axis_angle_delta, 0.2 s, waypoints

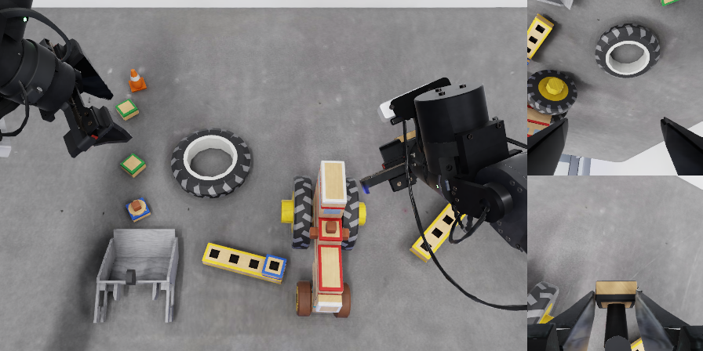R 356 -195 200, 71 1 -70, 30 -91 30, 31. L 361 189 251, 24 -46 -86, 88 47 -1, 74. Camera -3 2 716, 51 0 -86, 1 -100 1

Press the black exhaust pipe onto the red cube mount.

right position: -2.9 1.8 1.3; rotation: -0.77 0.17 0.61 6.4; gripper: 0.0
left position: 0.0 0.0 0.0; rotation: 0.01 0.43 -0.90 0.1; gripper: 7.5
